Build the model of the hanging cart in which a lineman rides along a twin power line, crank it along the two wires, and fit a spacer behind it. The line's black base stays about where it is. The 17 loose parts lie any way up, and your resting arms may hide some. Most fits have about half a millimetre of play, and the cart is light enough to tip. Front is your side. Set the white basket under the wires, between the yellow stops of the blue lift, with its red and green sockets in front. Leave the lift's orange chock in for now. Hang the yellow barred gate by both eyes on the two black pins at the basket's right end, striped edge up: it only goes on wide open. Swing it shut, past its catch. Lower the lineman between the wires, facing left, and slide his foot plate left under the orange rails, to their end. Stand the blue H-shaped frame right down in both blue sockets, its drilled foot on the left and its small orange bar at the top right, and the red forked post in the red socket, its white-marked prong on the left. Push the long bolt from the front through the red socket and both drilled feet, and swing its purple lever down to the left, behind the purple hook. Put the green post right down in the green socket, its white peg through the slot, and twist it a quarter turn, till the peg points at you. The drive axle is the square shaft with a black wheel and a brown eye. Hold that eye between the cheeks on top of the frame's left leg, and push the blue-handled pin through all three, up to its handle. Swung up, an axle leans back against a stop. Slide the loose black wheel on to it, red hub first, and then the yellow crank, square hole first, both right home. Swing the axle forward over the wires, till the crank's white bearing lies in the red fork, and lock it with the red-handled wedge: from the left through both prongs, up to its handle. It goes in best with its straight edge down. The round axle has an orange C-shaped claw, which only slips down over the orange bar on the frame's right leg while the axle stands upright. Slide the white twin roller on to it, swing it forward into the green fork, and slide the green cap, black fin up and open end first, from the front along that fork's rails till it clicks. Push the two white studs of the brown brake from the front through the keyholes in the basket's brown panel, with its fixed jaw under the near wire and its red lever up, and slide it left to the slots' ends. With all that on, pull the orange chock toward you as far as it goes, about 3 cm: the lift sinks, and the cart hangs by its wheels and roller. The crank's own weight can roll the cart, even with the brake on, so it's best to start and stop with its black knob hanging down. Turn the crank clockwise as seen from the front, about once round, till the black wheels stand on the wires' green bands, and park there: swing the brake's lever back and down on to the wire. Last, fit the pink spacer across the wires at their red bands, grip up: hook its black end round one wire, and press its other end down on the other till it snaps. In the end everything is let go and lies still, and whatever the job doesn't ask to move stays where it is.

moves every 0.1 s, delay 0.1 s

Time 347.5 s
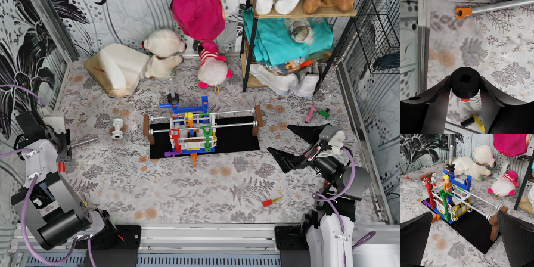C561 R551678345427482566567500574089 L384717355476583550597519515039

L568439537527514490490
L568436538528516489490
L569431540528518489490
L568427541529519488490
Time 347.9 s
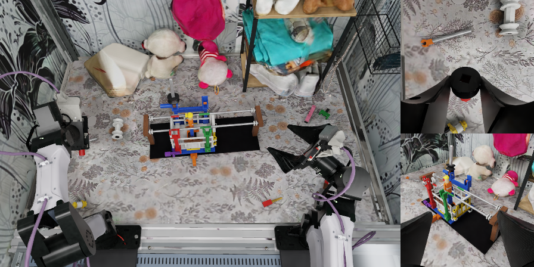C561 R551678345427482566567500574089 L404705364493574567600507503039

L570423543530520487490
L571420543531522486490
L573418542531524485490
L575417540531526484490
